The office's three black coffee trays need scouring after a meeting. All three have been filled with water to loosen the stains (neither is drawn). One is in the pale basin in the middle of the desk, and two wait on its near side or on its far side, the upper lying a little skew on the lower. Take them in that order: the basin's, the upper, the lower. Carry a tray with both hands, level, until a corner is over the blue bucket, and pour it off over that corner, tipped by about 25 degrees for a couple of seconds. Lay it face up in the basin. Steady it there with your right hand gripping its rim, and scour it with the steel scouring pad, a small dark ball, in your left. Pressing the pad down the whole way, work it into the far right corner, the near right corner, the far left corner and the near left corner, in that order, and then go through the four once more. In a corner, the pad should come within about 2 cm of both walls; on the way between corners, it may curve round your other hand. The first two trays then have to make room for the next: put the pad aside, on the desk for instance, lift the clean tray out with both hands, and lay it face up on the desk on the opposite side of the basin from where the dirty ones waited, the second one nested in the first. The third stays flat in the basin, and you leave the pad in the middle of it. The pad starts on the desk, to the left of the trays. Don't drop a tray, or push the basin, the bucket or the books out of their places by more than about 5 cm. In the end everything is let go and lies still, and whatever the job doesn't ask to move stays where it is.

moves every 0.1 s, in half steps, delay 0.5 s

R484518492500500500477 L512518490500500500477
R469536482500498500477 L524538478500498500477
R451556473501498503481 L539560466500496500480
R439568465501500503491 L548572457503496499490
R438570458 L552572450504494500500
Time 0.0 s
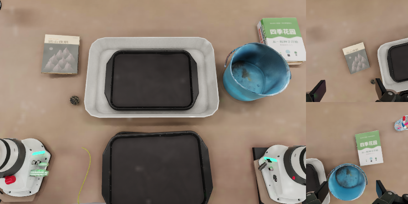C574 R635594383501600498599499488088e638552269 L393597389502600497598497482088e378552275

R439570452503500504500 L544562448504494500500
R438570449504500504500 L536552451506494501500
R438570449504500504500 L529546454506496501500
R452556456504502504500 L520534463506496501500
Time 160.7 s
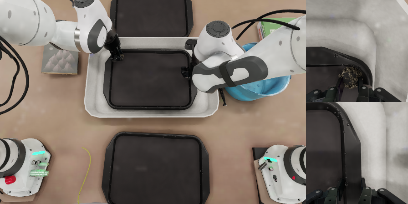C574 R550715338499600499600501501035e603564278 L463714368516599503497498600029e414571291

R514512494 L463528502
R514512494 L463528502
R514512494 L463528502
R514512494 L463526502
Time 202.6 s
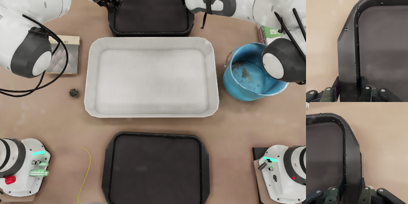C574 R549707434490596527599510503033e598603312 L451707432500598519600499502039e417600312

R504510493 L504512488
R505506489 L504508487
R505504489500502500490 L504506487
R505502489 L505502485500498496490
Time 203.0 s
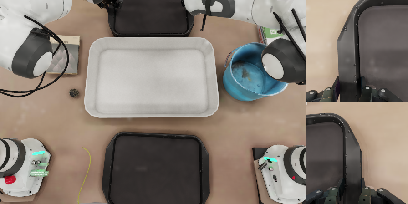C574 R549709433490596527599510502033e598603312 L451709430500598518600500501039e418601312

R504498493499500502490 L504498488
R504500496 L503498490
R504500497497500501490 L504498491
R503502499 L504500493498498495490
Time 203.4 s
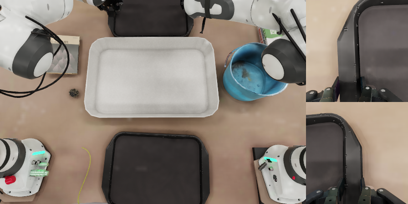C574 R549711431490596527599510503033e598603311 L451711429499598517600501501039e418601312

R503504499 L504500493498498495490
R503504499496500500490 L504500493496498494490
R504504497 L502500492496498496490
R504504497493500501490 L503502490494498495490
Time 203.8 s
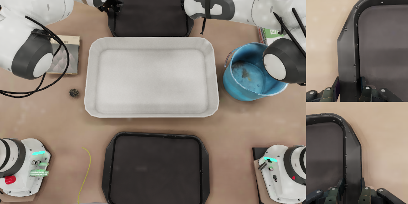C574 R549711429490596526599510502033e598601311 L451711427499599517600501501039e418600312

R504504497493500501490 L502502492494498495490
R503504499 L503500495496498496490
R503504504 L502498496498498495490
R503504504
R502504505
R502504505
R502506505
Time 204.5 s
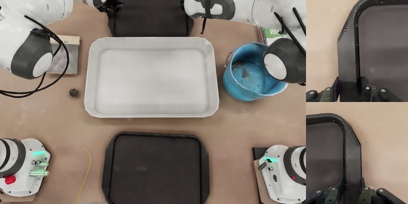C574 R549711428490596525599510502033e598601311 L451712427499599516600501501039e418600312

R502508505 L502496501
R502510505 L502496501
R503510504 L502496501
R503510504 L502496501
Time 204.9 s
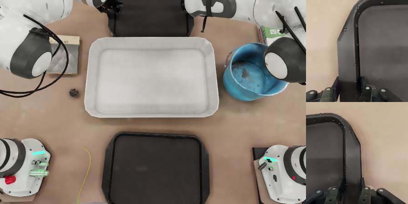C574 R549710428489597523599510502033e598601311 L451712426500599515600500501039e418600312

R503508504 L504496502
R503508504 L503496504
R504506502 L503496504
R504506502 L504496502
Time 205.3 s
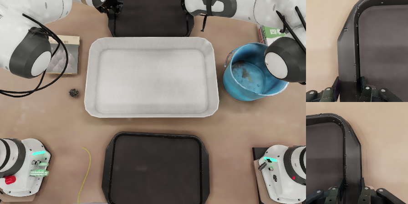C574 R549710428489597523599511502033e599601311 L451712426501599514600499501039e417599312

R504504502 L504496502
R504502502 L503496504
L503496504
R502500501503502499540 L503496504500500500538
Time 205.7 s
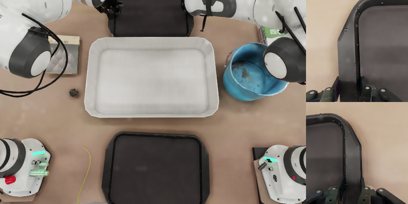C574 R549711429489597523599511502033e599602311 L451712426501599514600499502038e417599312

R502500501503502499540 L503496504500500500538
R502500501503502499540 L501498503500500500539
R500500500503502499534 L499502502499500502531
R498498499503500499525 L496510498499500502522
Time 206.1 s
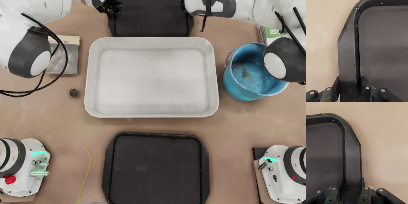C574 R549711429489597522599511502033e599602312 L451712426501599514600499502038e417599312

R496498498501500498516 L496514498497500501513
R497500496500500500506 L496514498
R499500497 L498512499
L497510501
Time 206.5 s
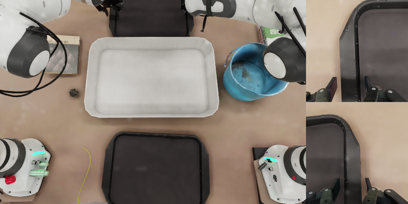C574 R550711429489597523599511502056e599602312 L452710426502599515600498501059e417598312

L499506502
L500504504
L500500504
L502498505
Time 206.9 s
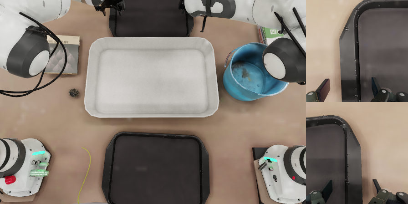C574 R549711429489597523599511502076e598603312 L452710426502599515600498501077e417598312

L504498504
L504498504
L504500504
hold
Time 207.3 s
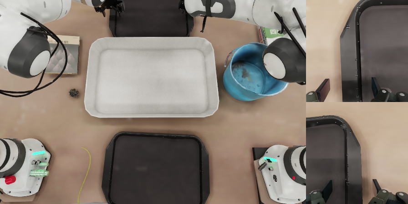C574 R549711429489597523599511502076e598603312 L451712426501599514600498502076e417599312

hold
hold
hold
hold
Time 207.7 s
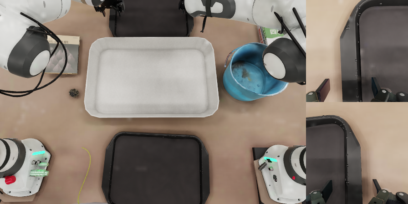C574 R549711429489597523599510502076e598603312 L451711426502599514600498501077e417599312

hold
hold
R500474496500500500489 L500472496500498500489
R500452491500500500489 L500448491499498502489
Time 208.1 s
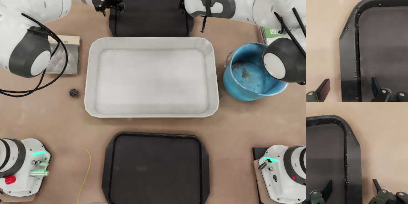C574 R549712429489597523599510502076e598603312 L451712426501599514600498501076e417600312

R501424462496500498492 L500418464497500501490
R504404433490500497500 L498392437495500502500
R506418402487500496500 L493406405492500503500
R510440380483502494500 L487430382491500505500
R515462371481502493500 L482458369488500505500
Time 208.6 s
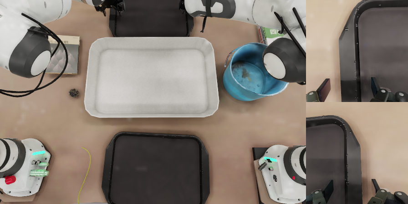C574 R549711429489597524599511502069e598601311 L452711427502599514600498501070e417599312

R518480391484502492500 L475478387490500506500
R519488393484502492500 L472488390492500507500
R521492394484502492500 L472490390493500505500
R520492387484502492500 L474490387493500505500
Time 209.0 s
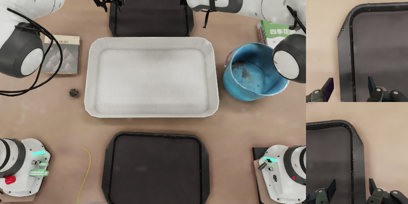C574 R548701426488597523599512502065e599594308 L454701424503599513600496501065e416593309

R517490403486500493500 L476488403497498505500
R516486401486500493500 L478486404497498505500
R515486398485500495500 L477486402498498504500
R517486390485502495500 L478488395498500504500
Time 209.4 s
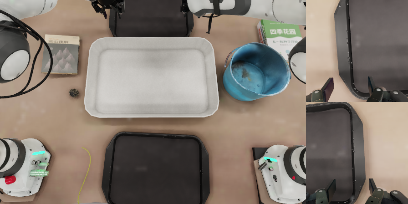C574 R548697411490598517599510500065e600583300 L456696409504600506600496500065e416582302

R514486409487502494500 L478490413
R511484405487502494500 L479490412500498504500
R511484401486502493500 L479490407500498504500
R513484393485502495500 L481490399500498504500
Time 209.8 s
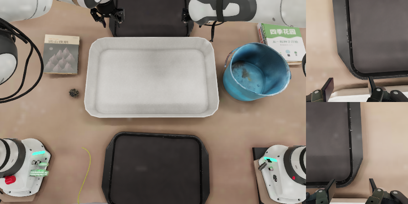C574 R549698398492599511600508500065e601577295 L456696396503600501600497499065e415576296

R511484410487500496500 L480490414
R511482410487500496500 L482490411501500503500
R509482404487500496500 L480490405501500503500
R508484394485502495500 L480490396499500502500
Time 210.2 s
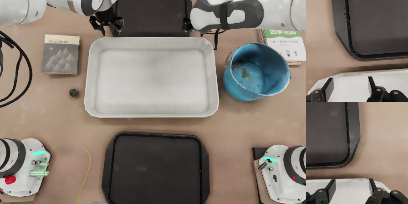C574 R550698385493600506600507499065e602571290 L456696385503600496600497499065e414571291

R506484411489502495500 L481490412
R507482410489500495500 L483490409502500501500
R508482408489500495500 L484492405
R508482399489500495500 L485492395502500501500
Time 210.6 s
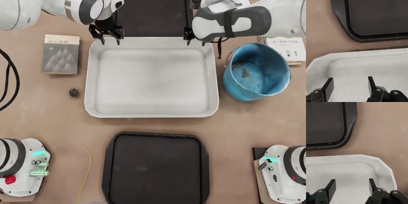C574 R551698374494600501600506498065e604567286 L456696374502600493600498498065e412567287

R506482416491502496500 L484494410
R507480414493502496500 L485492408
R507480410493502496500 L484492405504498500500
R509480402493500496500 L485492395
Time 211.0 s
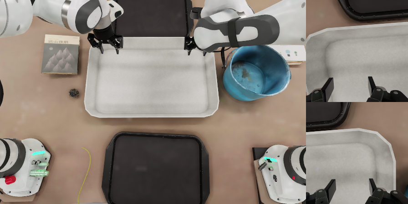C574 R552698360496600495600504497065e607563280 L456696361502599489600498497065e409562281

R506480420 L486492411504500500500
R505480418 L485492408
R505482418499502497500 L484494407506500501500
R505484409499502497500 L484494398506500501500
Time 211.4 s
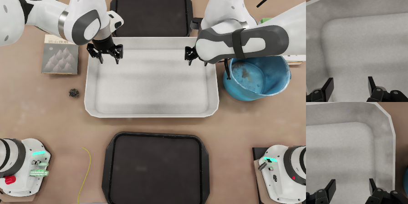C574 R552699349497600491600503497065e609560276 L457696350502599486600498497065e407559277

R501484427 L484496414507498499500
R501484427 L486494411507498499500
R500484424 L485494408510498498500
R501484416 L487494400510500498500
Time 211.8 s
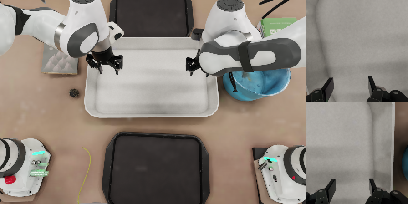C574 R553698336498599487600501497065e612557271 L457696337501599485600498497065e403556272

R501484431 L487494413510500498500
R500482428 L486494411510500498500
R500482424 L486496411510498498500
R499482417 L486496402511498496500
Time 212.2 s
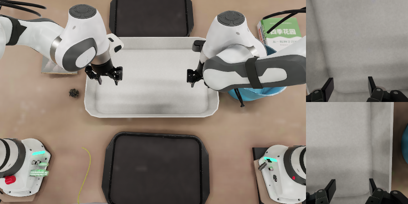C574 R554698323500599485600500497065e616554266 L458696325500599484600499497065e399553268

R498484432506502501500 L487496418511500496500
R497482429506502501500 L486496415511500496500
R499484426508502502500 L486496415511500496500
R499484417508502502500 L488496407511498496500
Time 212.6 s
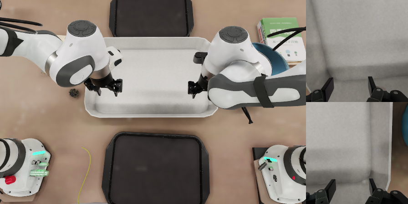C574 R554698309500599485600499497065e621552260 L458695311500599485600500496065e394550262

R496484431508502502500 L487496422511498496500
R497482429508502502500 L488496420512498495500
R496482427508502502500 L488498420512500495500
R494484417509502504500 L488498411513500495500
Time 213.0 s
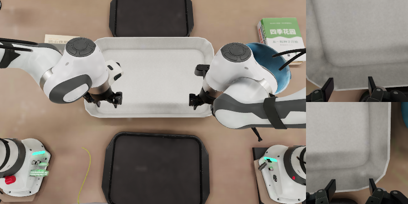C574 R555698297501599486600499497065e625550255 L458695299499599486600500496065e389549258

R493484432507502504500 L487498427512500495500
R493484428507502504500 L488498425512498495500
R491482424507502504500 L489498423512498495500e459496462
R490484412506502505500 L489498414512498495500e458498459
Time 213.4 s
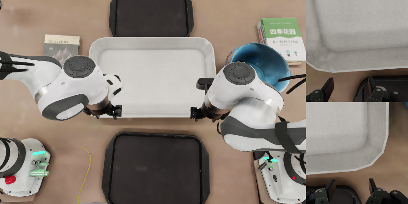C574 R556698286501599488600498497065e629549251 L459695288499599488600501496065e386548255

R489484428504502504500 L488500429510498494500
R491484424504502504500 L487500431510498494500
R490484421504504504500 L487500431508496493500
R489484410506504505500 L491500420509496491500
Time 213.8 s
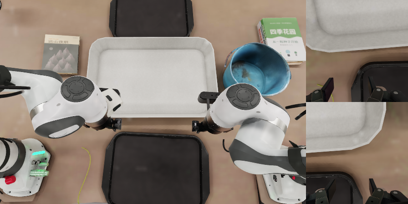C574 R557698274502600491600498497065e633548246 L459695277498599490600501496065e383547252

R488486425504504504500 L490500430509496491500
R487488427504502504500 L490502430508496493500
R488490434504502504500 L490502435508496493500
R485490435 L492504440506496492500
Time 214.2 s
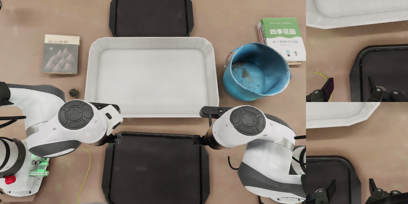C574 R558698261502600494600498498065e638548241 L460695264497600494600502495065e380547247

R485492439 L491504446506498492500
R485490450 L491504460506498492500
R485494459 L491508469506496492500
R486498466501502503500 L492512476504496493500
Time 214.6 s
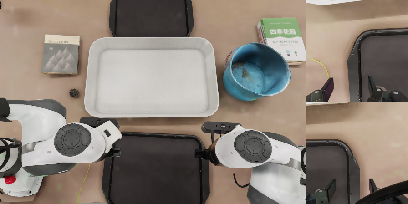C574 R558698250501600497600499497065e641549238 L460695252498600496600502495065e379547244

R485500468 L492514480504496493500
R485502468 L491518482504498493500
R485504468 L491520482504498493500
R485506468 L492520480503498495500
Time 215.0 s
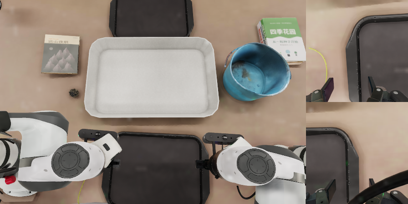C574 R558698242501600498600499497065e642549236 L460695244498600498600502495065e379547243

R482506469 L491520482503498495500
R482504473 L493516488503498495500
R483500476 L495514493503498495500
R481498480 L495510497503498495500
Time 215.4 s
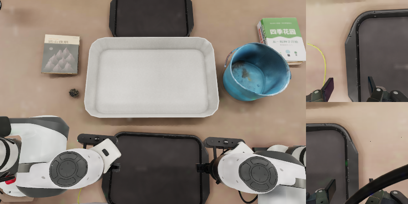C574 R559699240500600499600500497065e642549236 L460696241499600499600501495065e379547242

R481496480 L495510497503498495500
R481496480 L495508497503498495500
R481496480 L495508497503498495500
R482496482 L494508499503498495500
